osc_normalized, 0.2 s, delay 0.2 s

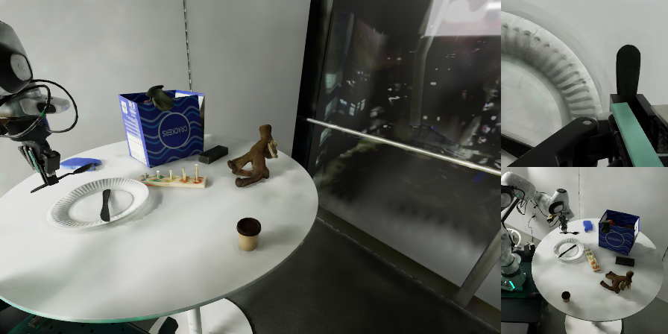R 314 351 64, 1 -1 -100, 4 100 -1, 13. Camera 34 -317 374, 83 33 -44, 39 -92 4

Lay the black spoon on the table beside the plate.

[0.000, 0.000, -0.014, 0.006, 0.000, -0.010, 0.92]
